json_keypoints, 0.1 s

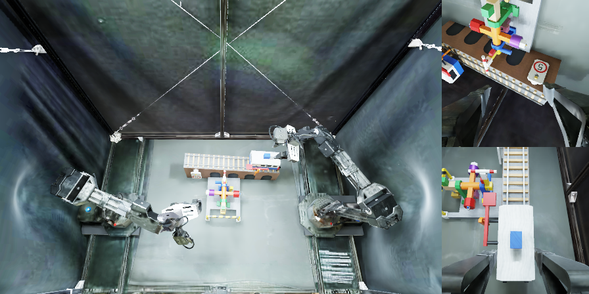R 219 -226 268, 2 57 -82, 100 -3 0, 44. L 5 116 245, 47 -39 -79, -3 89 -46, 60. Camera -228 7 1228, 44 0 -90, 0 -100 0
{"right": {"points": [216.7, -294.4, 366.7, 187.1, -224.9, 268.2, 250.6, -226.5, 268.5]}, "left": {"points": [-52.1, 162.7, 340.1, 3.4, 151.4, 226.9, 5.8, 80.0, 263.8]}}

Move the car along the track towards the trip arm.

{"right": {"points": [216.7, -294.5, 366.7, 186.8, -224.9, 268.2, 251.0, -226.5, 268.5]}, "left": {"points": [-43.9, 176.7, 343.9, -4.3, 163.6, 224.3, 13.1, 95.6, 265.1]}}
